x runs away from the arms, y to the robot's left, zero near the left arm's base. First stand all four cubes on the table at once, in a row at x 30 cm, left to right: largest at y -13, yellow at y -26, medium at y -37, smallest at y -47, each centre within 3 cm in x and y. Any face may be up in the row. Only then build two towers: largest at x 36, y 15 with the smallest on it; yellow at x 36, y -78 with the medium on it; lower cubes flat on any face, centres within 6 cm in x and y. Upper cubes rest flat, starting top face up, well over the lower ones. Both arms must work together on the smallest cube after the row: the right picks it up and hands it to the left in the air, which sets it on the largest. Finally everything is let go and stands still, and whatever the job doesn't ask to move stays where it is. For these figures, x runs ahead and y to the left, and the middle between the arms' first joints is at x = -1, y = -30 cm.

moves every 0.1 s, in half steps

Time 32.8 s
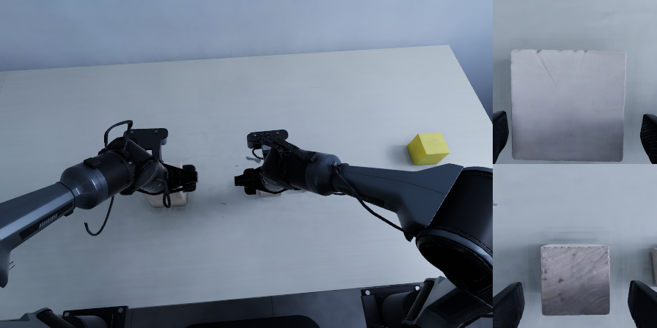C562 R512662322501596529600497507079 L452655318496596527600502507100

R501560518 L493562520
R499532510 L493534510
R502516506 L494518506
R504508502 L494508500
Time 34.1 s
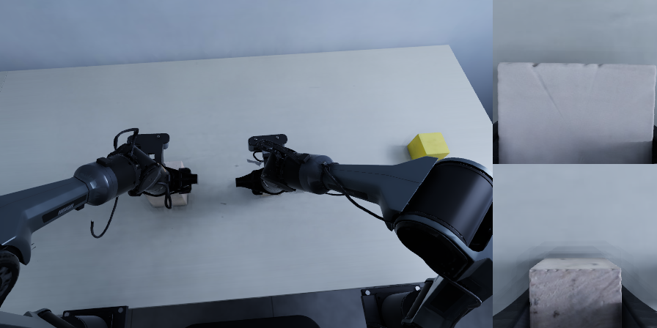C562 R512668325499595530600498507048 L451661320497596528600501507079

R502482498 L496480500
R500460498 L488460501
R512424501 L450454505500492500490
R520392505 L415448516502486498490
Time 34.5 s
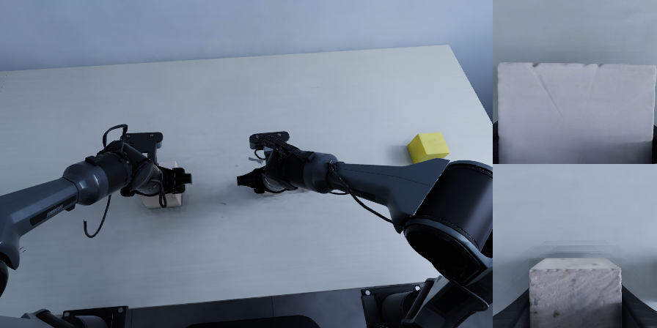C562 R513663324500596530600498507048 L446658319496596526600502509079

R557390513 L381458526506482498490
R591402519 L363470525504480498490
R623434520 L355478523504480500490
R637460517 L353482522504480500490
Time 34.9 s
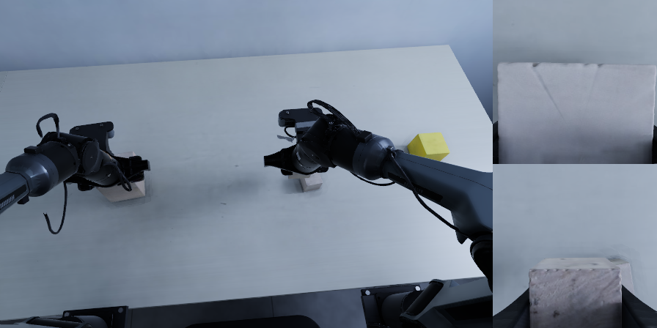C562 R530650328500595530600498505048 L423655322493597525598501522079

R641478517 L353482524504480500490
R637482519 L350480530506480500490
R633482525502494504490 L350482532506480500490
R633480527504494504490 L350482530504480500490
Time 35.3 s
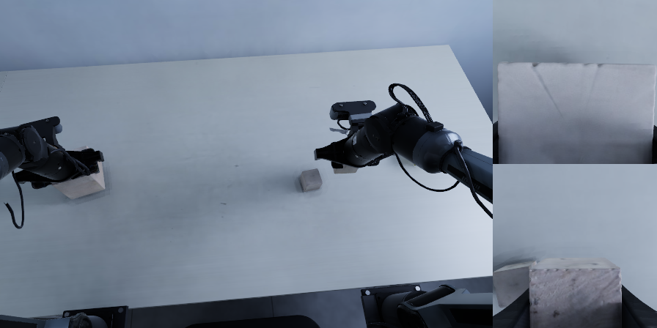C562 R555649331501596527600498505048 L398655325491596525594500534079

R633478529504494504490 L370496527504484500490
R635478529506494504490 L391508524504486500490
R633478529506494502490 L433518519504492502490
R632474533506494502490 L465522516506496502490
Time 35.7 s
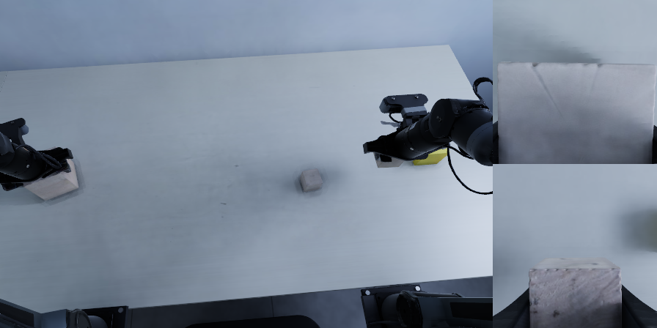C562 R580648334500596527600498506048 L382660326490597522591500542079

R622478532506494502490 L485512519508500502490
R613482528504494502490 L493504518506500502490
R585484522504494502490 L495500512
R563484519502496502490 L498500508
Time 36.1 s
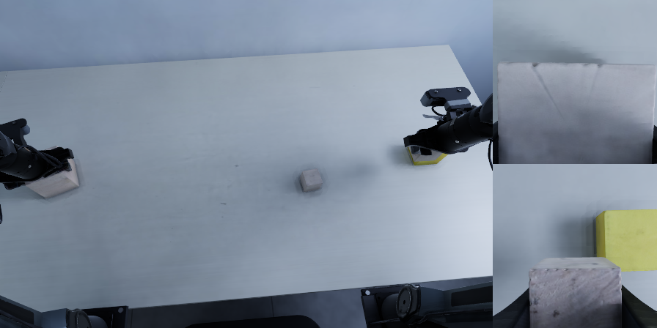C562 R599647337499596528600499507048 L381661328489596525591500541079

R531484516 L498500508502500500522
R509486512 L498502506502500500522
R497486510 L500500506502500500513
R495486510 L500498506
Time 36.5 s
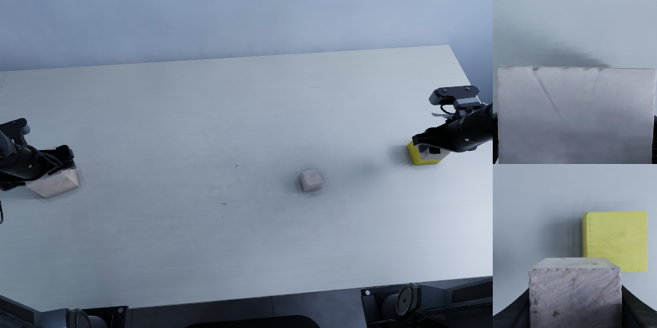C562 R602647338499596527600499507048 L381661328489596525591500541099

R495486510
R495486510
R496490508
R498494506
